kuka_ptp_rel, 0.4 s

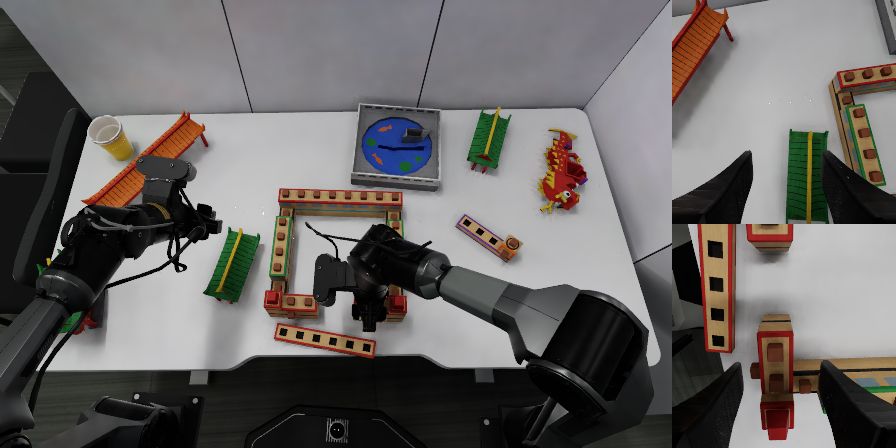R joints 54 105 -67 -1 57 -35, 210 -43 101, 1 2 -100, 100 -4 1, 56. L joints -11 73 -49 0 37 1, 321 248 202, 52 -9 -85, -18 -98 0, 51. Camera 2 -5 852, 42 2 -91, 1 -100 -2

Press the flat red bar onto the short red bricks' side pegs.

R: PTP_REL {A1 1.28, A2 -0.43, A3 0.56, A4 0.02, A5 -0.10, A6 1.33}
R: GRIP(55.9)
L: GRIP(51.7)
